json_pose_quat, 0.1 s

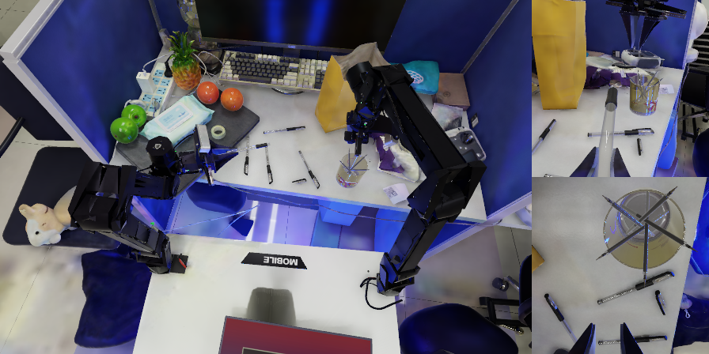R 345 -179 188, 14 2 -99, -99 6 -13, 15. L 276 135 177, 33 -94 0, -94 -33 2, 8. Camera -176 14 894, 47 3 -88, 9 -100 1
{"right": {"position": [0.345, -0.179, 0.188], "rotation": [0.056, -0.683, 0.728, -0.040], "gripper": 0.015}, "left": {"position": [0.276, 0.135, 0.177], "rotation": [0.413, 0.581, -0.403, 0.573], "gripper": 0.008}}

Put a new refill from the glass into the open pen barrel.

{"right": {"position": [0.331, -0.178, 0.172], "rotation": [0.023, -0.677, 0.735, -0.017], "gripper": 0.016}, "left": {"gripper": 0.000}}
